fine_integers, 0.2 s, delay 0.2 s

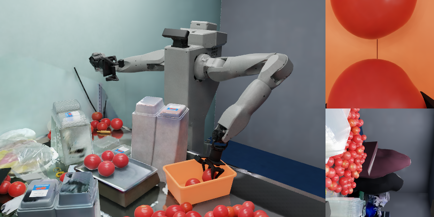R 491 -134 503, 17 97 -15, 12 13 98, 89. L 456 454 66, 24 -9 -97, -46 -89 -3, 64. Base. Head 0 54. Camera 1650 1139 913, -73 -60 -34, -63 77 0
49087,-13417,50257,3107,23194,20205,8917,45565,45424,6556,29970,-7340,4042,6404,0,0,0,0,9458

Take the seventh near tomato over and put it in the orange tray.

49087,-13416,50257,3085,23182,20199,8976,45324,45462,5121,29975,-7335,3967,5376,0,0,-3,0,9460
